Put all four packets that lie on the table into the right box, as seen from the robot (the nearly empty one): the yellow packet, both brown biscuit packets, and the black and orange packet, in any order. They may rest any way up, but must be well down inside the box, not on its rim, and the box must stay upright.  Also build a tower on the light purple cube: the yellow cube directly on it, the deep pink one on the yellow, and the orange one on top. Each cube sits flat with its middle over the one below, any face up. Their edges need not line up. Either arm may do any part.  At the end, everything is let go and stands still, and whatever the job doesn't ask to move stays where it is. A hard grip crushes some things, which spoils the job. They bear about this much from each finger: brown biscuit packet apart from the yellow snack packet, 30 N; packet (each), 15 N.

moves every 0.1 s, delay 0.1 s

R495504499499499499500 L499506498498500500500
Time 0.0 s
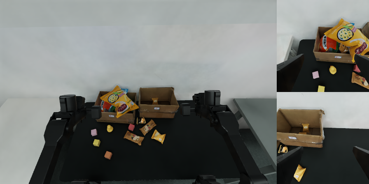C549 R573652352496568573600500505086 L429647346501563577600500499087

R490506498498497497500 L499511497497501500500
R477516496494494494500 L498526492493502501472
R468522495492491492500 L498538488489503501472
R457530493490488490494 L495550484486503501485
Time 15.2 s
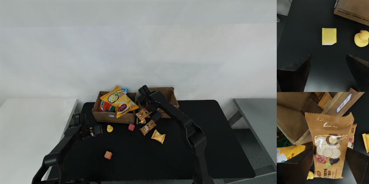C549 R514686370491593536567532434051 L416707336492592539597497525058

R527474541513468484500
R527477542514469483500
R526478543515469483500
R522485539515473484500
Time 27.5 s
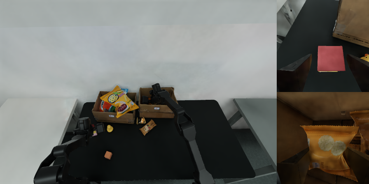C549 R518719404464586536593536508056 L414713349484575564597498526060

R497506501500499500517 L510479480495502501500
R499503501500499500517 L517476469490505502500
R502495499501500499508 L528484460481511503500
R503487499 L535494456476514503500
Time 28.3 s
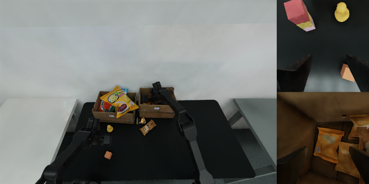C549 R519710403463585537593536510073 L434707322493596528600508495058

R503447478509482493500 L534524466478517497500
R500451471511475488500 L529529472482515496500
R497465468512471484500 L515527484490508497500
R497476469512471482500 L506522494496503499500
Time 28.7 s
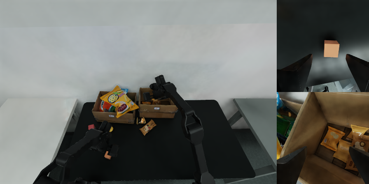C549 R519689395461584537589524540073 L446716309500600501596500472058

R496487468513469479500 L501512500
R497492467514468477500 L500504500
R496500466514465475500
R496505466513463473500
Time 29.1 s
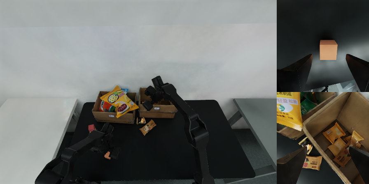C549 R517683382469588535563492577073 L447720308501600499596499470058

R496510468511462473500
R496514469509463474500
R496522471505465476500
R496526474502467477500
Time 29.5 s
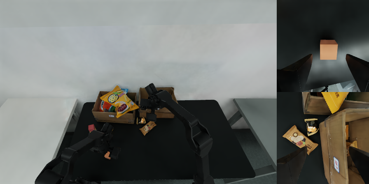C549 R515688368481592533507467594073 L447720308501600499596499471058

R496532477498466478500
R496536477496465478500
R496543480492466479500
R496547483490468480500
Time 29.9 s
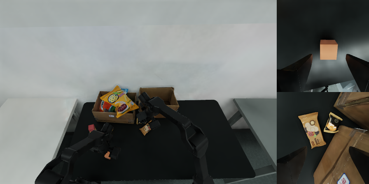C549 R513700359494597523454477586073 L447720308501600499596499471058

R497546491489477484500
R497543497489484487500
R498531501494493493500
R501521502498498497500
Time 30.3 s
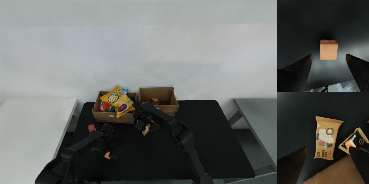C549 R512718355508599508428501569073 L447720308501600499596499471058

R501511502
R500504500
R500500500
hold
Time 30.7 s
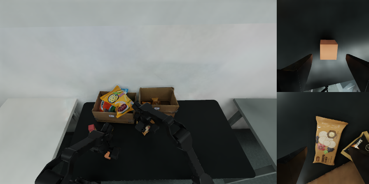C549 R512722355510599507427502568073 L447720308501600499596499471058

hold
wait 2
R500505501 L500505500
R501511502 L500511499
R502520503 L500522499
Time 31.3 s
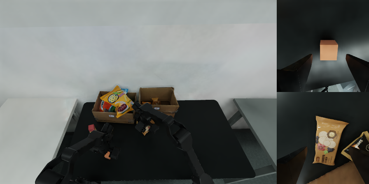C549 R512723355510599508427502569073 L447721308501600499596499471058

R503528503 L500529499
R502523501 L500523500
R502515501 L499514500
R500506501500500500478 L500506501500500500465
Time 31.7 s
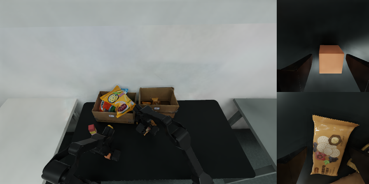C549 R513731356510599507428502569073 L446730308501600499596499471058

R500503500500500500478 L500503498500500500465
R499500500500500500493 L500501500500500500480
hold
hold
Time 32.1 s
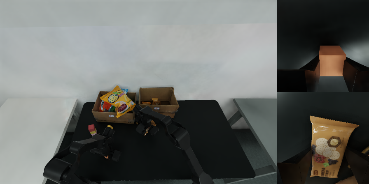C549 R513732356510599507428502569053 L446731308501600499596499471026

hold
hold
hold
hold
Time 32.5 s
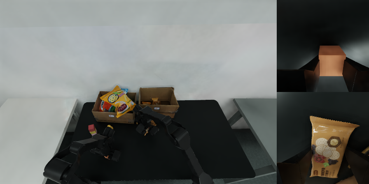C549 R513732356510599507428502569053 L446731308501600499596499471027

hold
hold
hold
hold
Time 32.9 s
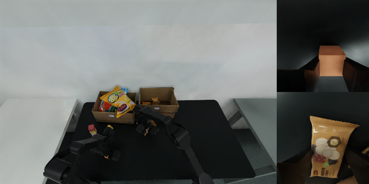C549 R513732356510599507428502569053 L446732308501600498596499471027

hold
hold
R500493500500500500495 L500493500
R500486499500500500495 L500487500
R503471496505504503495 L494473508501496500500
